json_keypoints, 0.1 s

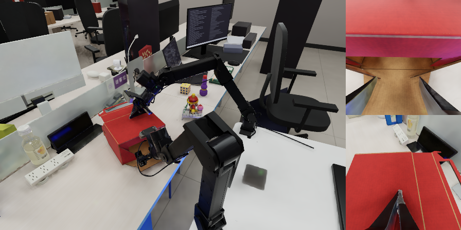R 483 40 136, 38 63 -68, 86 -50 2, 0. L 344 116 44, 69 -35 -64, -45 -89 1, 87. Camera -26 613 688, 37 -72 -59, -89 -46 0
{"right": {"points": [437.8, -34.8, 217.9, 474.5, 45.5, 135.9, 491.7, 35.4, 136.3]}, "left": {"points": [261.5, 158.2, 120.6, 319.9, 68.5, 44.4, 367.8, 164.1, 43.7]}}

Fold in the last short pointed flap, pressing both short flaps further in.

{"right": {"points": [436.1, -33.1, 213.6, 470.7, 46.7, 130.3, 488.0, 36.7, 130.3]}, "left": {"points": [285.9, 153.0, 121.1, 343.4, 62.8, 44.6, 393.2, 158.5, 45.1]}}
